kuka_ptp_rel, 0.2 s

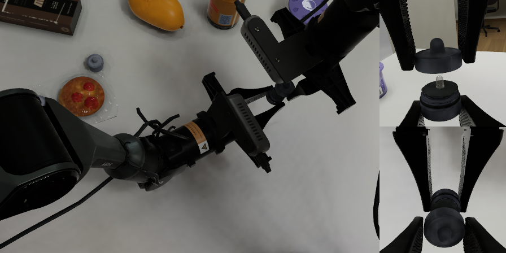R joints 9 99 -67 9 60 -114, 312 -217 146, -2 14 -99, 86 51 6, 29. L joints -59 143 -73 1 -62 5, 309 -204 98, 52 -85 -6, -85 -52 -6, 26. Camera 3 -6 708, 39 -10 -92, -1 -99 10

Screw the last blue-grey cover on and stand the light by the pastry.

R: PTP_REL {A1 0.07, A2 0.00, A3 0.01, A4 -0.02, A5 -0.02, A6 0.07}
R: GRIP(16.7)
L: PTP_REL {A1 0.16, A2 0.02, A3 0.00, A4 0.21, A5 -0.06, A6 -0.12}
L: GRIP(4.0)
